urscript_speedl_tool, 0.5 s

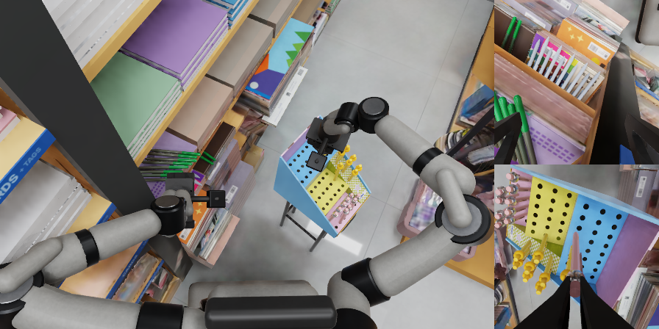R 219 960 495, -1 100 0, -90 0 43, 8. L -152 962 344, -3 96 29, 2 29 -96, 89. Camera 1259, 1 91 42, 100 -1 0

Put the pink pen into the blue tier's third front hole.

speedl(in_tool([-0.007, 0.016, 0.012, 0.00, 0.00, 0.01]), a=5) # right
rq_move(255) # right
speedl(in_tool([0.000, 0.000, 0.000, 0.00, 0.00, 0.00]), a=5) # left
rq_move(2) # left
